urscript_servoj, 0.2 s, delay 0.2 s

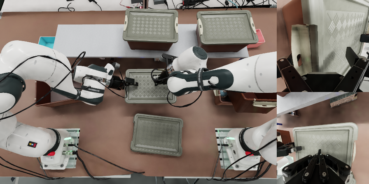R joints 44 7 13 -139 41 163 19, 309 -52 148, 0 41 -91, -1 -91 -41, 0. L joints -16 15 -31 -142 -118 151 68, 309 83 105, 3 -77 -64, -1 -64 77, 88. Camera -43 32 1036, 32 2 -95, 0 -100 -3
servoj([0.7672, 0.1269, 0.2194, -2.4276, 0.7165, 2.8435, 0.3245]) # right
rq_move(255) # right
servoj([-0.2714, 0.2558, -0.5380, -2.4751, -2.0602, 2.6386, 1.1832]) # left
rq_move(0) # left

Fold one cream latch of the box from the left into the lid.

servoj([0.7680, 0.1645, 0.2254, -2.4155, 0.7513, 2.8693, 0.2905]) # right
servoj([-0.2488, 0.1629, -0.5489, -2.5280, -1.9941, 2.6146, 1.0860]) # left
